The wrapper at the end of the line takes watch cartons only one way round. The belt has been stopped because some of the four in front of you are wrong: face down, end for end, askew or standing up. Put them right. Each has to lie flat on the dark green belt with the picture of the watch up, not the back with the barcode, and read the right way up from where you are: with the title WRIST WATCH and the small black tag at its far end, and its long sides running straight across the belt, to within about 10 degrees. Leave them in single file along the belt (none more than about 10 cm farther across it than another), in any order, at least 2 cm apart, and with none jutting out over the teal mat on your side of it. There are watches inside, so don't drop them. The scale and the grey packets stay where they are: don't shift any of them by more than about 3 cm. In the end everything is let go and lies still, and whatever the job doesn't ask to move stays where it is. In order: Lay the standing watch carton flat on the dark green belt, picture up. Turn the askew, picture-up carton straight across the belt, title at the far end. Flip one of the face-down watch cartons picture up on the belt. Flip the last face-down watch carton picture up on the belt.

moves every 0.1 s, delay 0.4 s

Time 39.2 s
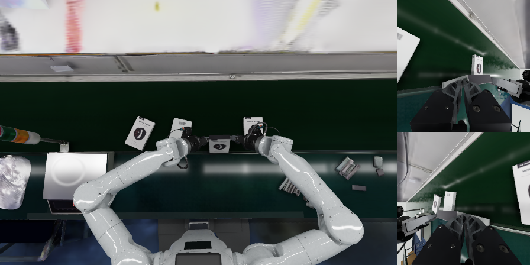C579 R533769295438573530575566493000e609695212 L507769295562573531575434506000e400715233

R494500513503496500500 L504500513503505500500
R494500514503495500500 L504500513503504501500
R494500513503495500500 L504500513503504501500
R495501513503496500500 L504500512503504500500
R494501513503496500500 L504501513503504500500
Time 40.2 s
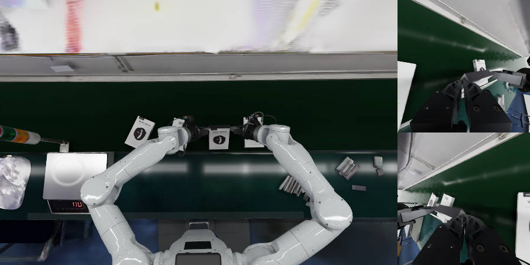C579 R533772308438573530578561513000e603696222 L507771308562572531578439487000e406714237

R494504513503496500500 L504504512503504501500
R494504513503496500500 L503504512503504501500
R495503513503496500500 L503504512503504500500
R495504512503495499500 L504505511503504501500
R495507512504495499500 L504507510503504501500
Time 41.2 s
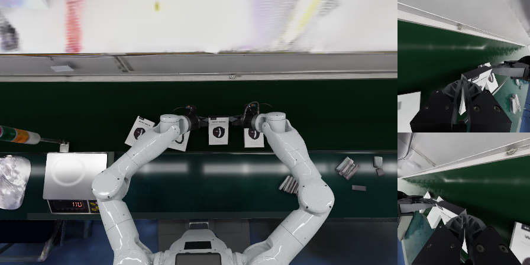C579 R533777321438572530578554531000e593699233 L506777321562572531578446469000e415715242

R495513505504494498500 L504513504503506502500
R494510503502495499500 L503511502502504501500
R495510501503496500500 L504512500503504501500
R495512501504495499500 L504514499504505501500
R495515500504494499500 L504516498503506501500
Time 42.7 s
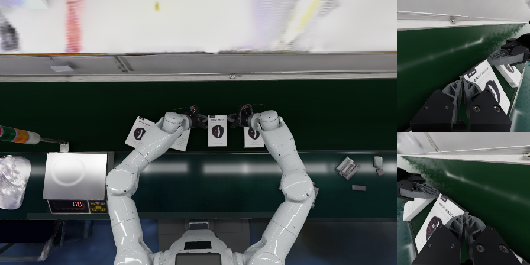C579 R532794326438572530572538558000e583708240 L506794327562572531572463442000e424718245

R496509496 L505510494
R498503498 L502504496
R501499499 L499500497
R503494499 L496495497
R505489500 L495490498
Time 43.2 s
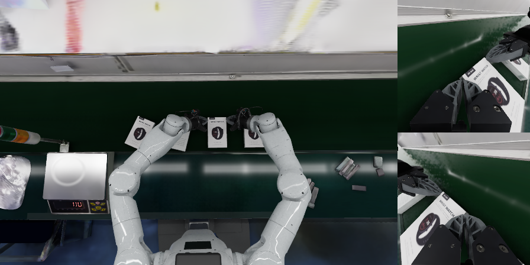C579 R532800325437572530569533564000e581711240 L506800325562572531570468436000e425720245

R508478501 L493479500
R509471501 L492471502
R509468502 L493468503
R509470502 L493470502
R506482501 L496483501
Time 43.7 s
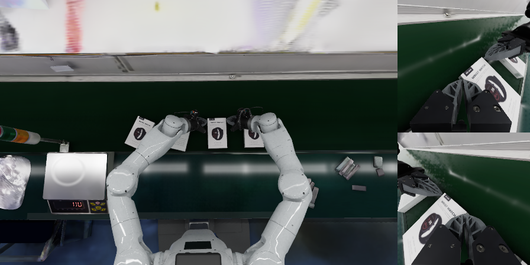C579 R533798324436572528568535565000e582710240 L505798323563572530569467435000e423719244

R503493501 L498494502
hold
hold
hold
hold
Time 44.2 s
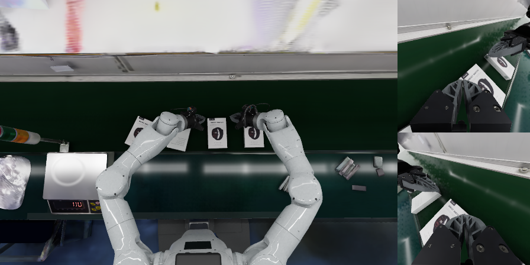C579 R536786325436571529568534565000e587703237 L503786324563572530569467435000e416713243

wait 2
L492501501502501501500e495498498
L472501501506503504500e483491494
L446503498511505508500e468481487
L428505490513508509500e457474479
L421508474511511509500e453473470
L422511457508512508500e452474463
L434511444505512504500e456478458
L451511439503511501500e464484459
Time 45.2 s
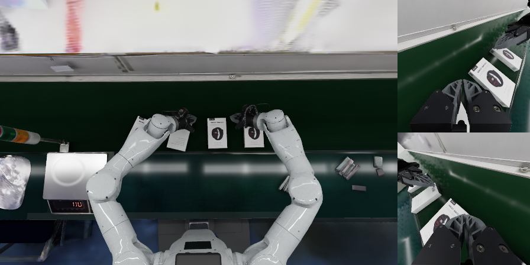C579 R536786324436571529568534565000e587703237 L487787324560572535567480428000e408709239

L469508446501509499500e474490465
L486504463499505498500e485495478
L496501485e495497491
L501499497
hold
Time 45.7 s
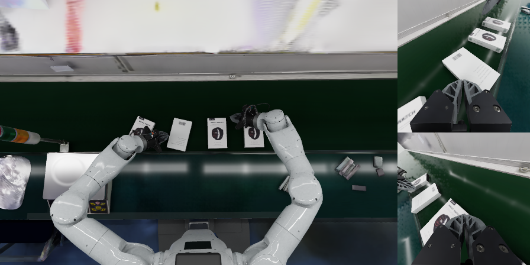C579 R536786324436571529568534565000e587703237 L454792300561573532551495414000e387698221

hold
hold
hold
R496503498500500499500e500500500
R484510491499498498500e500502500
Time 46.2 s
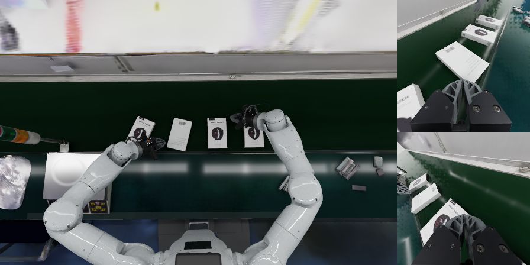C579 R536786324436571529568534565000e587703237 L451792294563572530549494413000e384697217

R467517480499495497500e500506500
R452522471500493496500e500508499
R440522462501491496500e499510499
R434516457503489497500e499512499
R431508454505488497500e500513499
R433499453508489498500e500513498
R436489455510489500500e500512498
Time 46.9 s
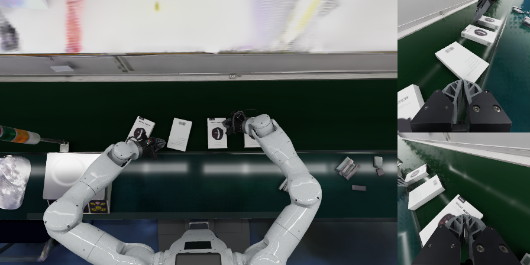C579 R523793317440576526566528570000e587705237 L452792294563572530549494413000e384697217

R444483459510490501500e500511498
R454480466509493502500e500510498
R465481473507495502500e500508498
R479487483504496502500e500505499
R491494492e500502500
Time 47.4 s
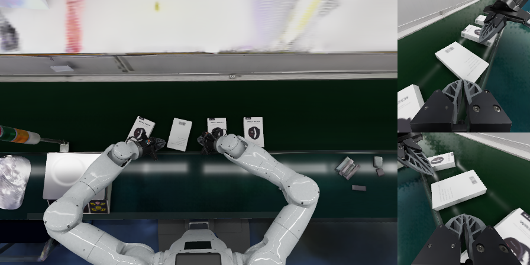C579 R492794296440576526553513584000e587710236 L452792294563572530549494413000e384697217

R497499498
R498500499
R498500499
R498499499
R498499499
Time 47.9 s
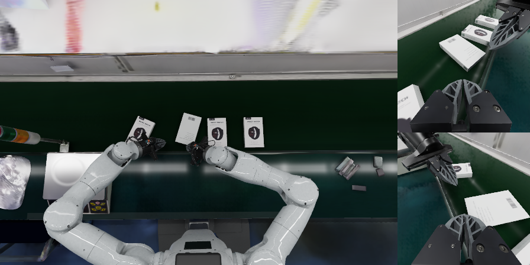C579 R481788287437572529547506588000e587713236 L452792294563572530549494413000e384697217

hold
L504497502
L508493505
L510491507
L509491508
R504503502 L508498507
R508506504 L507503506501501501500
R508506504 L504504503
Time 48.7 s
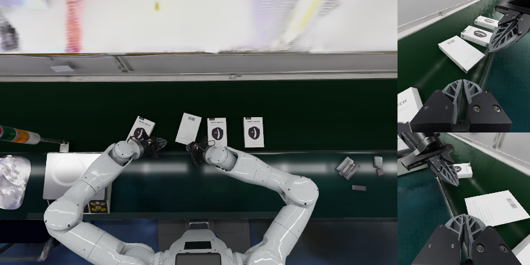C579 R481788287437572529547506588000e587713236 L454791295563572529549493413000e385697218

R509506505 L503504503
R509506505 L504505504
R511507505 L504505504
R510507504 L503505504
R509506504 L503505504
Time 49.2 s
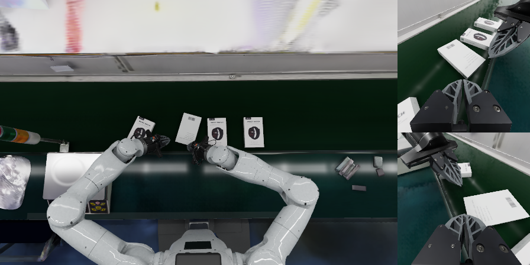C579 R482789288436572528547507588000e588713235 L458790297563572529547494412000e387696221

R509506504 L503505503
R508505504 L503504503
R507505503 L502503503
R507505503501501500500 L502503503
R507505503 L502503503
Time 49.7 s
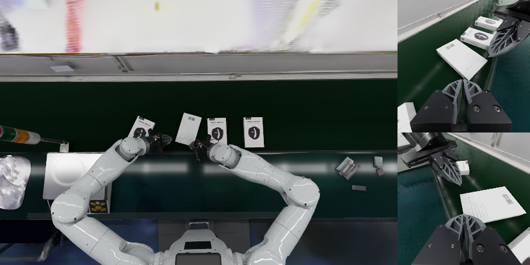C579 R485791290436572528547507588000e588714235 L460792298563572529547494412000e389697223

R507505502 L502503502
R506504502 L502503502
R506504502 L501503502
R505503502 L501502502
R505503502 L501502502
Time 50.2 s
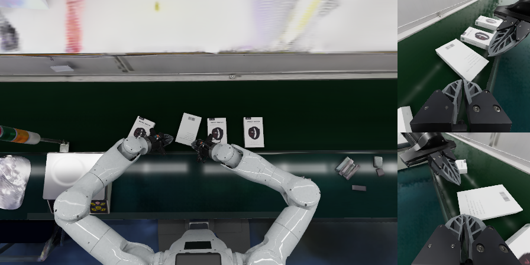C579 R487793291436571529547506588000e589714234 L461793299563572529547494412000e390698225

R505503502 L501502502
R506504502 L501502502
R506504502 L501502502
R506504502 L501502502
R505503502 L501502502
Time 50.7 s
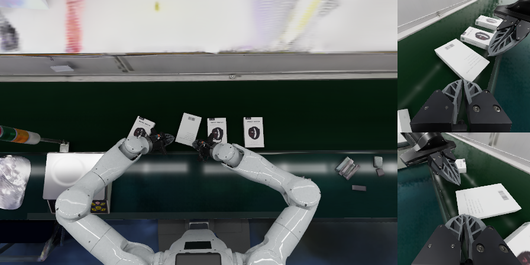C579 R488794292436571529547506588000e589714234 L462794300563572529547494412000e391698226

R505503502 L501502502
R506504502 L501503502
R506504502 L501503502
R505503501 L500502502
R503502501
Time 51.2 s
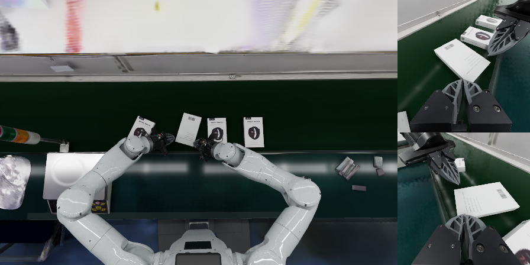C579 R490794292436571530547506588000e590714233 L463795300563572529547494412000e391699227

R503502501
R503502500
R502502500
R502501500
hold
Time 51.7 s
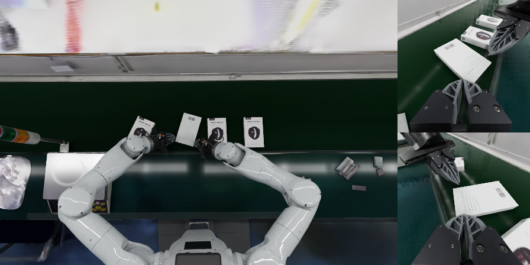C579 R491795293436571530547506588000e590714233 L463796301563572529548494412000e392699227

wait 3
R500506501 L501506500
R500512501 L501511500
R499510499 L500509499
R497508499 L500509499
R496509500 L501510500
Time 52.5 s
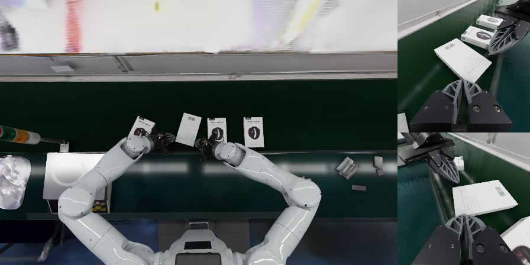C579 R491796293437571530548506588000e590714233 L464796301563572530548495412000e392700227

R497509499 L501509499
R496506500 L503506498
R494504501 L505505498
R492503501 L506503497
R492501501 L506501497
